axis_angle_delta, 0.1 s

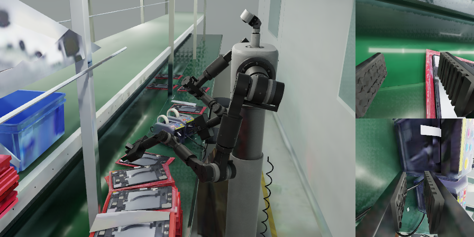R 324 -231 104, 73 -39 -56, 39 -44 81, 17. L 644 118 95, 77 -29 -57, -15 -95 28, 50. Camera 125 1767 930, 13 -93 -34, -99 -14 0

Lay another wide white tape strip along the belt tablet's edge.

right position: -1.6 -7.0 1.6; rotation: -0.99 -0.12 0.12 8.2; gripper: 1.6
left position: -0.2 -0.1 -0.3; rotation: -0.15 0.86 0.48 0.3; gripper: 4.8
